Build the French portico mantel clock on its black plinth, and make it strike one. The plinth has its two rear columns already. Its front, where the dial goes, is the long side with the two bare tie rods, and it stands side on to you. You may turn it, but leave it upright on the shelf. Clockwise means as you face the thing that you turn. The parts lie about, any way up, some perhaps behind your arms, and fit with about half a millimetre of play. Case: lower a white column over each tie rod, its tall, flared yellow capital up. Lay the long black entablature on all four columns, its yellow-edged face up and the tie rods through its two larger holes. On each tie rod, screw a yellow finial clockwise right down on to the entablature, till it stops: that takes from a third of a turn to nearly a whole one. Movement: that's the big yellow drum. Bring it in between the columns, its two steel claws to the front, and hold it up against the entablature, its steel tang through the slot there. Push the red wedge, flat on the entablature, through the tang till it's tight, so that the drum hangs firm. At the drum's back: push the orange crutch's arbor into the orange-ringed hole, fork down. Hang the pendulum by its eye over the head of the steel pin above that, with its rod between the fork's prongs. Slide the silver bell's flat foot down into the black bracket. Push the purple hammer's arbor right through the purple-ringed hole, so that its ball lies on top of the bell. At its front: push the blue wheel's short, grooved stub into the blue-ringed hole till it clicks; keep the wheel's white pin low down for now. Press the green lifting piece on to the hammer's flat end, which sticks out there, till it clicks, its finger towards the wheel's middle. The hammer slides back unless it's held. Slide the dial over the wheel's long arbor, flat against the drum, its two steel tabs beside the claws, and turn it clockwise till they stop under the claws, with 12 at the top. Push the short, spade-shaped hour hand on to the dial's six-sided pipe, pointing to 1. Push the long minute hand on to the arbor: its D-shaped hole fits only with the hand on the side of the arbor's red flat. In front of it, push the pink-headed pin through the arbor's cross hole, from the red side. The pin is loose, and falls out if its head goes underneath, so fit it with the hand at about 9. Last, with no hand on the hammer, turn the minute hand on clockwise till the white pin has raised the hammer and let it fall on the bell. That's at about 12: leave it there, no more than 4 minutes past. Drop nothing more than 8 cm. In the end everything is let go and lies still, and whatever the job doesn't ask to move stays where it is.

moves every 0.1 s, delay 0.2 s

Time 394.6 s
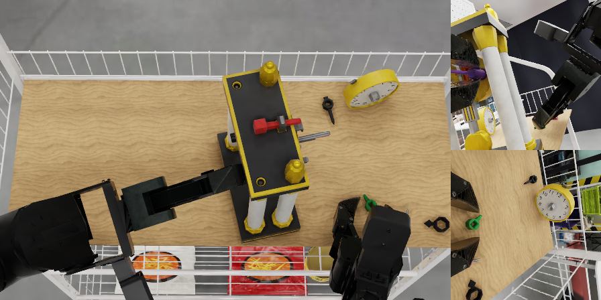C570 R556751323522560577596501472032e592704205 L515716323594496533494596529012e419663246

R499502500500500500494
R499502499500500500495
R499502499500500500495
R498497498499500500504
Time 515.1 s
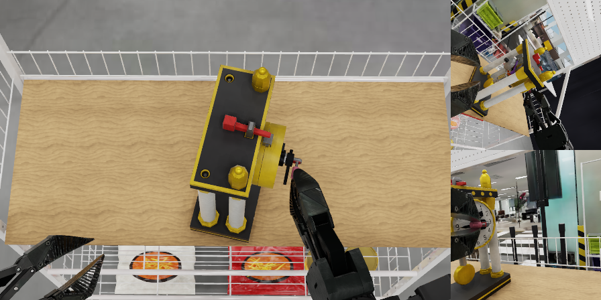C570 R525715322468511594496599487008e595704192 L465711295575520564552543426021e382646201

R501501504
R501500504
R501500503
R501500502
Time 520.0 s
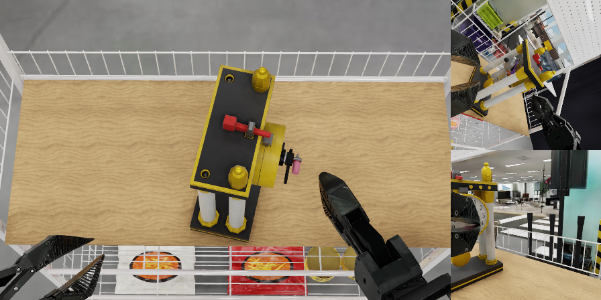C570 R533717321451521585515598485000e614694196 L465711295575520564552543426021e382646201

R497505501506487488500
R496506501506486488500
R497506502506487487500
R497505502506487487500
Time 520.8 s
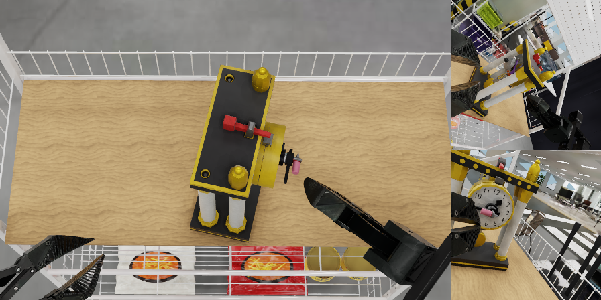C570 R529720320429528564548587515000e623683210 L465711295575520564552543426021e382646201

R493502502502495495500
R497501502501498498500
Re497503500
hold
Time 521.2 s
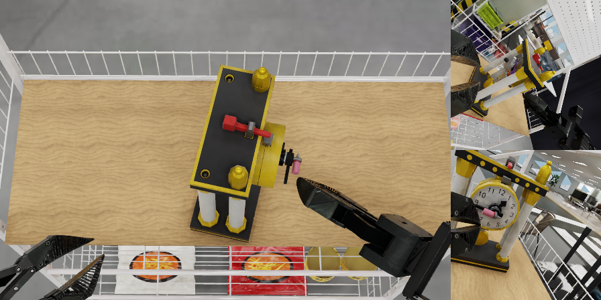C570 R526721321426530560552583522000e622682214 L465711295575520564552543426021e382646201

hold
hold
hold
hold
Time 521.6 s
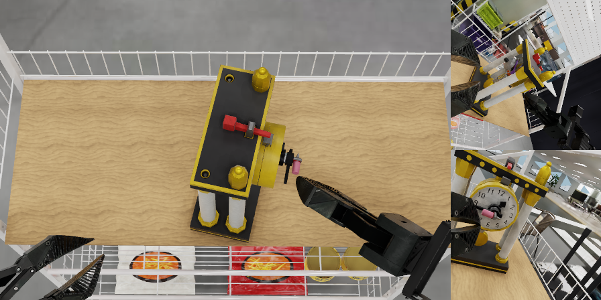C570 R526721321426530560552583522000e621683214 L465711295575520564552543426021e382646201

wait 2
R493500502
R487500504
R486498503
R489499503
R494497500
R497495497
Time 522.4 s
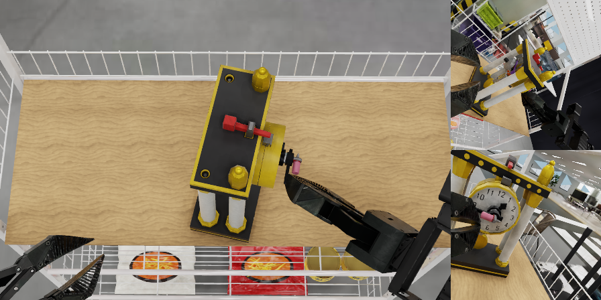C570 R522721322426531560552583522000e619684215 L465711295575520564552543426021e382646201

R499492496
R499491496
R499490497
R499489497
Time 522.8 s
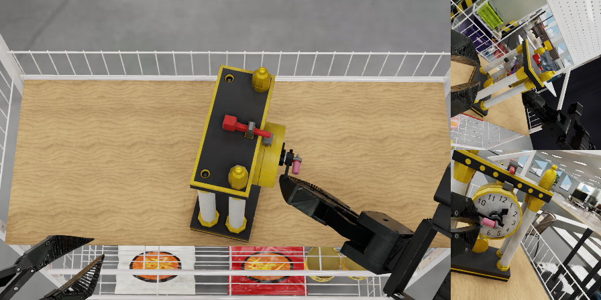C570 R521720321426531560552582522000e619684215 L465711295575520564552543426021e382646201

R500487499
R500486501
R500486503
R501486504
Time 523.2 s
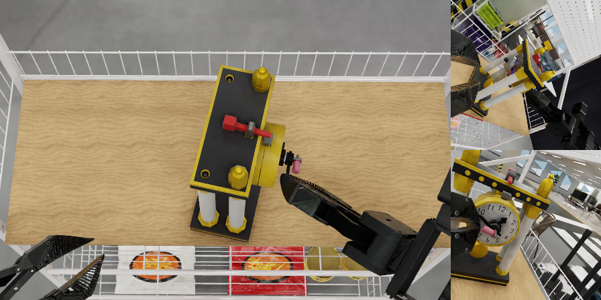C570 R521716320426531560552583522000e620683215 L465711295575520564552543426021e382646201

R502489506
R501490507
R502492507
R501493507
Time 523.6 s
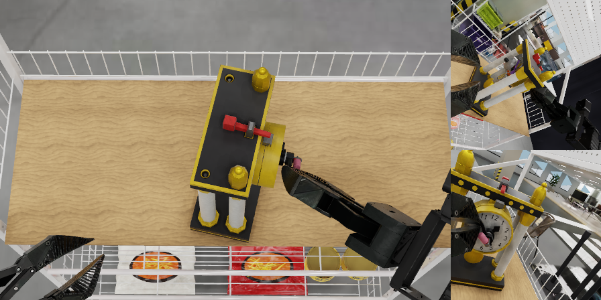C570 R521712322426531560552583522000e621682216 L465711295575520564552543426021e382646201

R501496505
R500497503
hold
hold
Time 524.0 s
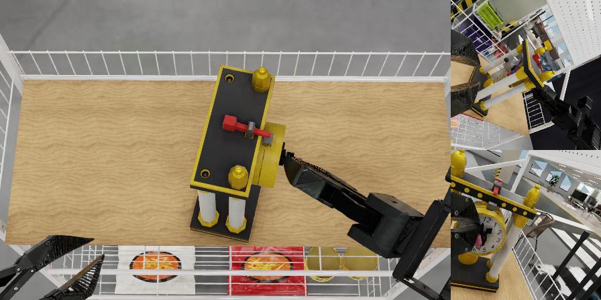C570 R522710324426531560552582522000e621682217 L465711295575520564552543426021e382646201

hold
hold
hold
hold
hold
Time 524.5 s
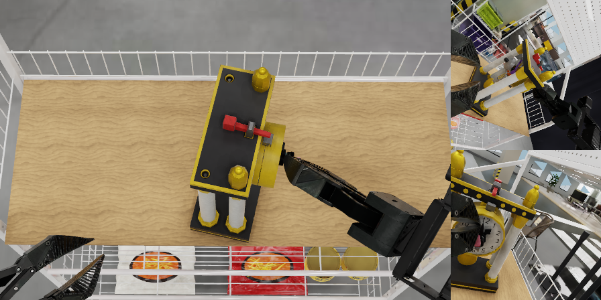C570 R521710324426530560552583522000e620682218 L465711295575520564552543426021e382646201

R500500501
R501500502
R501500502
R500500502
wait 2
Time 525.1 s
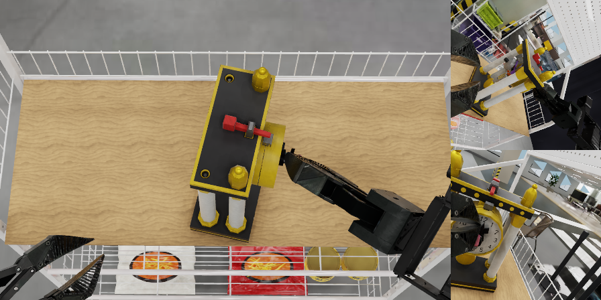C570 R522710325426531560552583522000e620681218 L465711295575520564552543426021e382646201

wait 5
R500499498
R500499495
R506500494
R512500495
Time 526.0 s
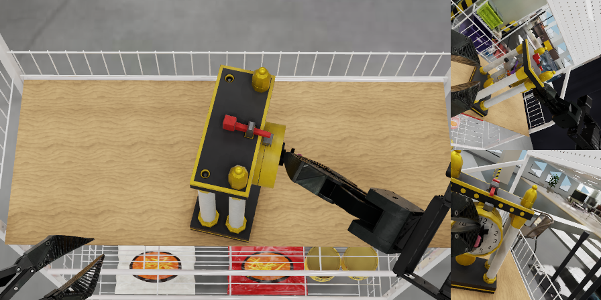C570 R521709324426530560552583522000e621681218 L465711295575520564552543426021e382646201

R519499495
R523499493
R516501496
R509503491500500499540
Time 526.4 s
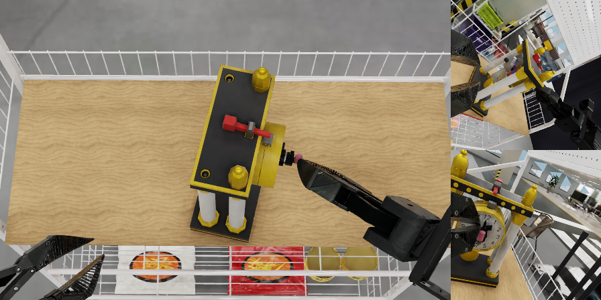C570 R527709322426530560552583522000e624679215 L465711295575520564552543426021e382646201

R506504486500500499540
R507505486500500499540
R505504488500500500530
R505503492500500500518
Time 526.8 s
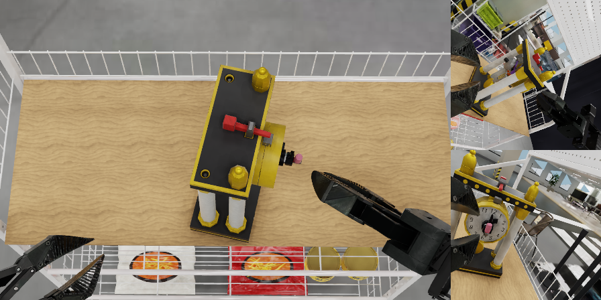C570 R531710318426531560552582522033e628677211 L465711295575520564552543426021e382646201

R504502493500500500510
R504501494
R503502493
R503502493
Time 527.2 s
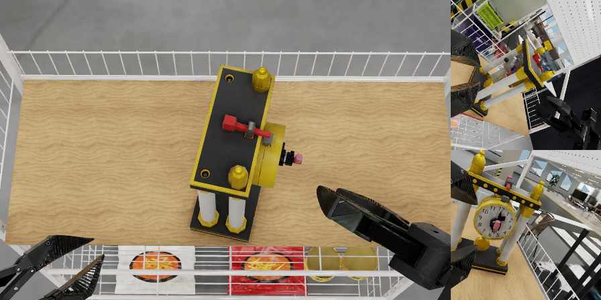C570 R533712315426531560552582522056e630675208 L465711295575520564552543426021e382646201

R503502495
R502500497
hold
hold
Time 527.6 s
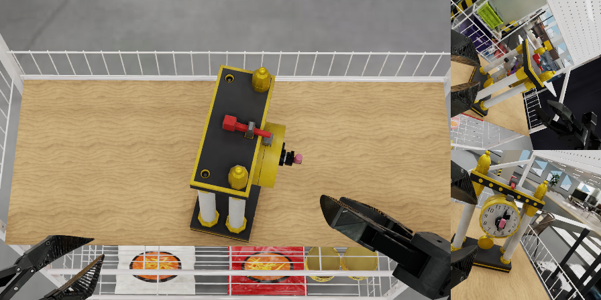C570 R534713313426531560552583522057e631674207 L465711295575520564552543426021e382646201

hold
hold
hold
hold
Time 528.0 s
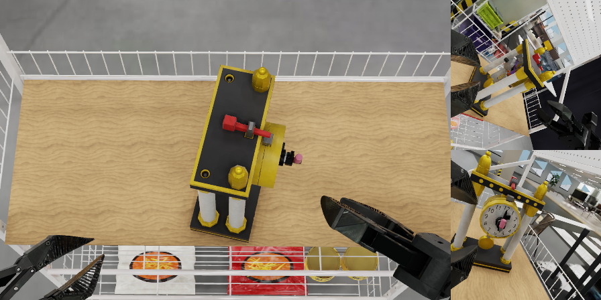C570 R534712313426531560552582522057e631674206 L465711295575520564552543426021e382646201

hold
hold
hold
hold
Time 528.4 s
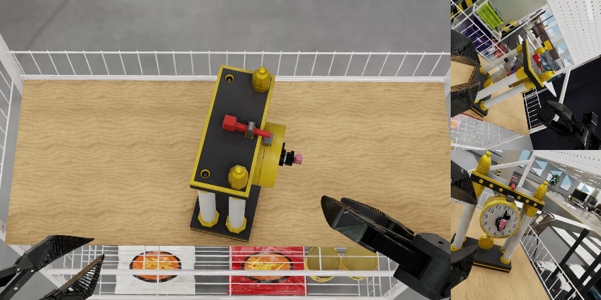C570 R534712313426531560552582522057e631674206 L465711295575520564552543426021e382646201

hold
hold
hold
hold
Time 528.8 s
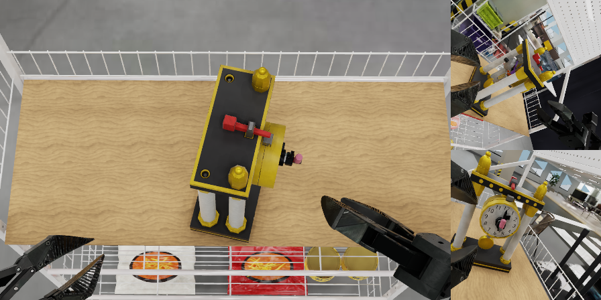C570 R534712313426531560552582522057e631674206 L465711295575520564552543426021e382646201

done
